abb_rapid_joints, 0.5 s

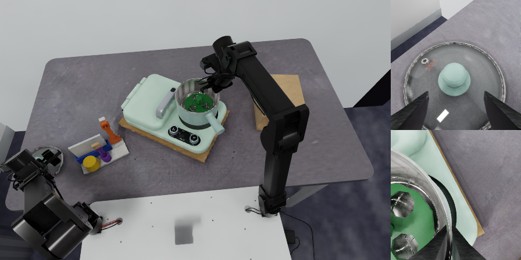R joints 17 108 108 -69 -7 -11, 410 -158 188, 29 22 -93, 49 -87 -6, 4. L joints 45 59 21 -2 2 0, 218 508 74, 55 52 -66, 68 -73 0, 58. Camera -146 -44 865, 50 -3 -87, -9 -100 -1
T_ROB_R: MoveAbsJ [17.1,108.0,108.1,-68.7,-7.3,-10.8], vmax, fine, tool0;
T_ROB_R: g_MoveTo 4.2;
T_ROB_L: MoveAbsJ [45.1,58.8,21.2,-1.9,1.6,-0.3], vmax, fine, tool0;
T_ROB_L: g_MoveTo 58.0;

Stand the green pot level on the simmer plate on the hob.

T_ROB_R: MoveAbsJ [17.1,107.4,104.0,-64.7,-6.6,-11.1], vmax, fine, tool0;
T_ROB_R: g_MoveTo 0.0;
T_ROB_L: g_MoveTo 58.8;
